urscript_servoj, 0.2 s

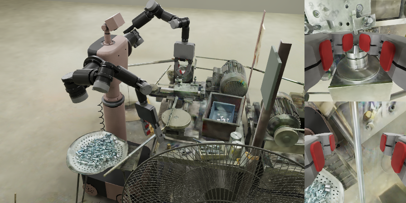R joints 17 77 126 80 -64 36 -13, 395 -213 129, 21 10 -97, 87 -47 14, 106. L joints 142 -83 36 57 43 90 51, 409 364 276, 0 0 -100, -100 0 0, 11. Camera 851 -1469 1318, -29 77 -56, 94 35 0
servoj([0.3017, 1.3386, 2.2077, 1.3973, -1.1199, 0.6322, -0.2191]) # right
rq_move(0) # right
servoj([2.4716, -1.4551, 0.6310, 0.9940, 0.7435, 1.5711, 0.8873]) # left
rq_move(228) # left

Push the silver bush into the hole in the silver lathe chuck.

servoj([2.4714, -1.4513, 0.6353, 1.0106, 0.7443, 1.5564, 0.8809]) # left
rq_move(229) # left
